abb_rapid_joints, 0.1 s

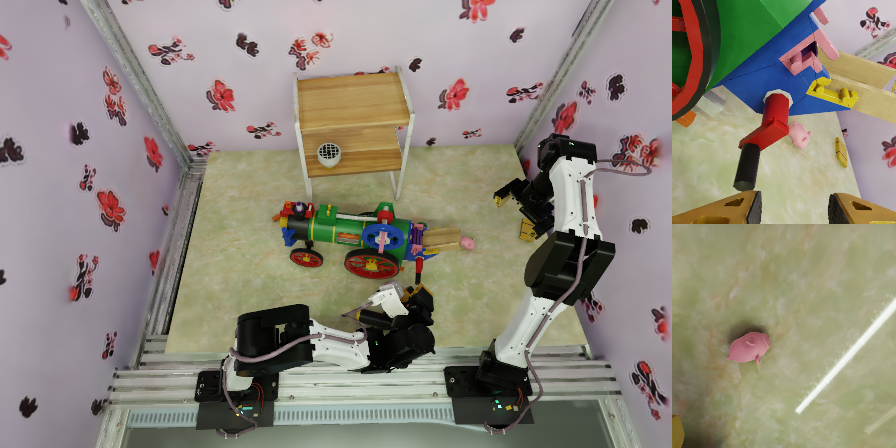R joints -17 114 114 -89 -4 40, 361 -407 176, 3 6 -100, -84 -54 -5, 92. L joints -86 112 57 33 -59 -70, 189 -136 134, 90 -38 -20, -10 -64 76, 31. Camera -129 44 961, 53 1 -85, -1 -100 -2
T_ROB_R: MoveAbsJ [-17.3,114.0,114.2,-89.4,-3.8,39.9], vmax, fine, tool0;
T_ROB_R: g_MoveTo 92.0;
T_ROB_L: MoveAbsJ [-85.7,112.0,57.2,33.2,-59.1,-69.7], vmax, fine, tool0;
T_ROB_L: g_MoveTo 30.6;

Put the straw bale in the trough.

T_ROB_R: MoveAbsJ [-18.1,120.6,117.5,-86.5,3.9,54.4], vmax, fine, tool0;
T_ROB_R: g_MoveTo 92.8;
T_ROB_L: g_MoveTo 30.3;
